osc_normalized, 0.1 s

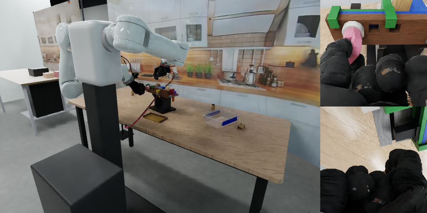R 531 85 219, -48 32 -82, -76 -61 21, 0, tips 7 -142 186, -3 -153 183, 6 -121 124, 17 -127 123, 27 -118 106. L 425 110 156, 97 15 -16, -8 -45 -89, 13, tips 0 120 195, -6 148 195, 3 115 136, 20 117 137, 34 114 113. Camera -528 -766 485, 75 57 -34, 60 -80 0

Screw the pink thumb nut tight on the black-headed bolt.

[-0.002, 0.002, 0.001, 0.000, 0.000, 0.000, 1.00, 0.000, 0.000, 0.000, 0.000, 0.000, 0.000, 0.000, 0.000, 0.000, 0.000, 0.000, 0.000, 0.000, 0.000, 0.000, 0.008, 0.000, -0.002, 0.000, 0.000, 0.000, 1.00, 0.000, 0.000, 0.000, 0.000, 0.000, 0.000, 0.000, 0.000, 0.000, 0.000, 0.000, 0.000, 0.000, 0.000, 0.000]
